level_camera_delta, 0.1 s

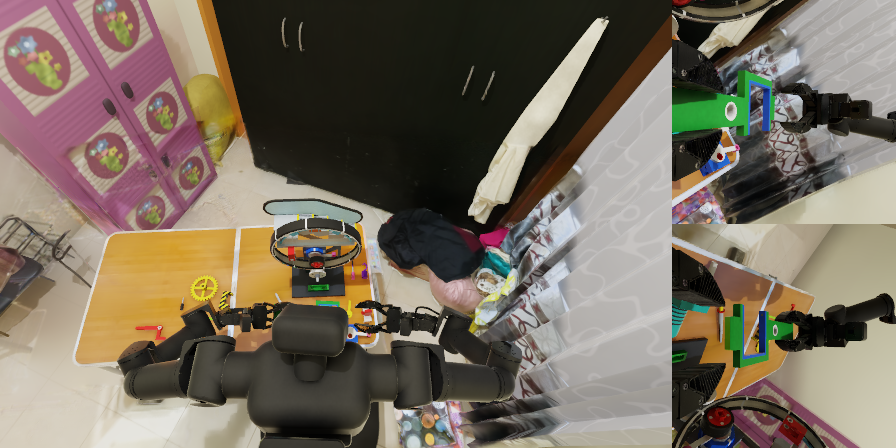R 99 1290 408, -96 23 17, 3 -50 87, 57. L -119 1302 412, 97 23 9, -3 50 -87, 36. Camera 1521, 2 85 52, 100 -2 0

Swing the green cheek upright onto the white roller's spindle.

R500500500 L501498501500500500464
